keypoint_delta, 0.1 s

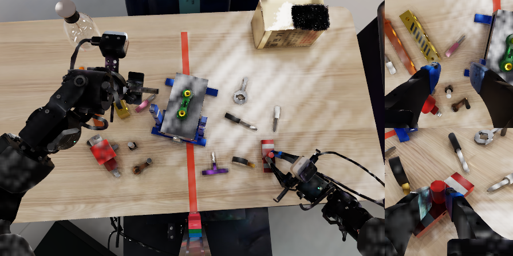R 211 706 84, -66 39 64, 69 -4 73, 14. L -140 558 223, 5 91 40, 99 0 -11, 34. Camera 750, 1 98 22, 100 -1 0

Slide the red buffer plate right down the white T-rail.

R494480492507501507487499488 L477524494484501503493500492
